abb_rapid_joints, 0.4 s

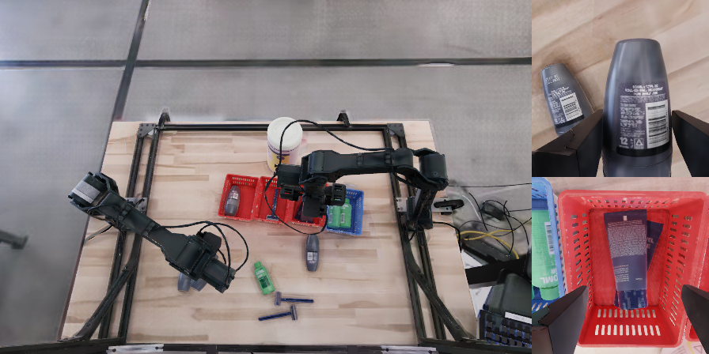R joints -7 108 84 -68 0 -89, 48 -122 103, 1 -1 -100, 14 99 0, 63. L joints -30 102 75 -63 0 -94, -164 189 91, 0 0 -100, -43 -90 0, 43. Camera -302 3 1050, 41 1 -91, 0 -100 -1
T_ROB_R: MoveAbsJ [-6.8,107.5,83.9,-67.5,0.5,-89.0], vmax, fine, tool0;
T_ROB_R: g_MoveTo 63.3;
T_ROB_L: MoveAbsJ [-29.9,101.9,74.8,-63.3,0.3,-94.3], vmax, fine, tool0;
T_ROB_L: g_MoveTo 43.5;

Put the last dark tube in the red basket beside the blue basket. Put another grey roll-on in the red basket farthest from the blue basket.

T_ROB_R: MoveAbsJ [13.9,108.0,79.0,-62.0,-0.3,-69.8], vmax, fine, tool0;
T_ROB_R: g_MoveTo 64.1;
T_ROB_L: g_MoveTo 29.0;
